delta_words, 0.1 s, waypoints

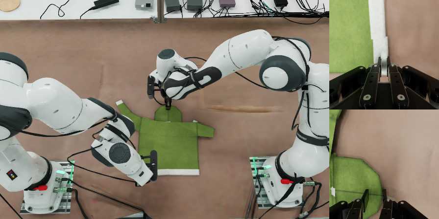R 28 1109 585, 2 99 -15, -1 16 99, 30. L -86 1101 229, 15 99 0, 1 0 -100, 12. Camera 1125, 1 89 45, 100 -1 0

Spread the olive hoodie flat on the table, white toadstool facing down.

R left 1 down 1 away 2 tipaway 1 tipleft 1 open 1 L right 0 tipaway 0 close 12
